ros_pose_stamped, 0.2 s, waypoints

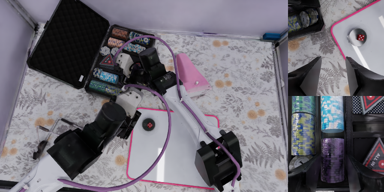R 486 94 59, 19 78 -59, 97 -24 0, 43. L 324 71 158, 59 -34 -73, -49 -87 0, 39. Camera 222 3 759, 28 2 -96, 7 -100 0
right_pose: {position: {x: 0.4859, y: 0.0940, z: 0.0589}, orientation: {x: -0.703, y: -0.550, z: -0.356, w: 0.278}}
right_gripper: {position: 0.0432}
left_pose: {position: {x: 0.3244, y: 0.0707, z: 0.1576}, orientation: {x: 0.899, y: -0.237, z: 0.355, w: 0.095}}
left_gripper: {position: 0.0389}

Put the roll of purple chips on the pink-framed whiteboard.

right_pose: {position: {x: 0.4842, y: 0.0930, z: 0.0540}, orientation: {x: -0.706, y: -0.550, z: -0.350, w: 0.277}}
right_gripper: {position: 0.0000}
left_gripper: {position: 0.0398}
